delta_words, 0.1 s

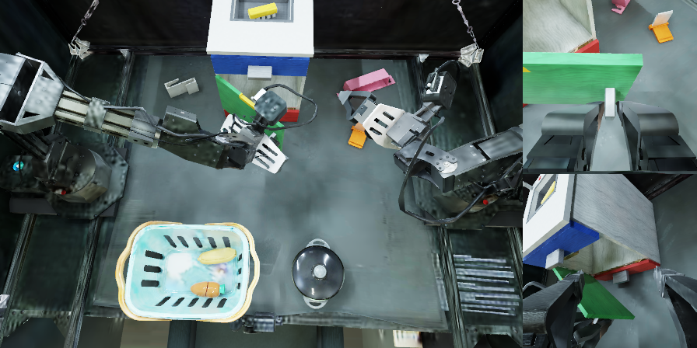R 173 516 330, -38 41 83, 73 69 0, 64. L 14 646 312, 44 76 48, 75 -1 -66, 10. Camera 777, -1 94 34, 100 1 0

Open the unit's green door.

R right 0 tipaway 0 open 1 L left 14 near 13 tipnear 2 cw 5 tipleft 1 close 10
